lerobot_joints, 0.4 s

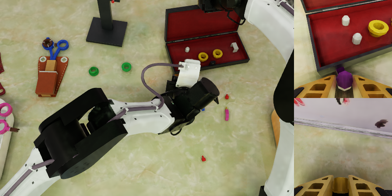R joints 9 125 106 -24 -3 -1, 590 -205 143, 71 17 -69, 21 -98 -3, 16. L joints -61 140 92 7 -41 -31, 389 -141 17, 85 -16 -50, -17 -99 2, 19. Camera 2 3 707, 42 -4 -91, -2 -100 4
{"right_j1.pos": 9.1, "right_j2.pos": 125.3, "right_j3.pos": 105.8, "right_j4.pos": -24.0, "right_j5.pos": -3.5, "right_j6.pos": -1.1, "right_grip.pos": 17, "left_j1.pos": -60.8, "left_j2.pos": 139.6, "left_j3.pos": 92.0, "left_j4.pos": 6.7, "left_j5.pos": -40.9, "left_j6.pos": -31.0, "left_grip.pos": 21}

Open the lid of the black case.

{"right_j1.pos": 9.1, "right_j2.pos": 129.9, "right_j3.pos": 111.3, "right_j4.pos": -27.4, "right_j5.pos": -1.2, "right_j6.pos": -0.6, "right_grip.pos": 14, "left_j1.pos": -60.6, "left_j2.pos": 139.1, "left_j3.pos": 92.1, "left_j4.pos": 5.6, "left_j5.pos": -39.4, "left_j6.pos": -30.0, "left_grip.pos": 0}
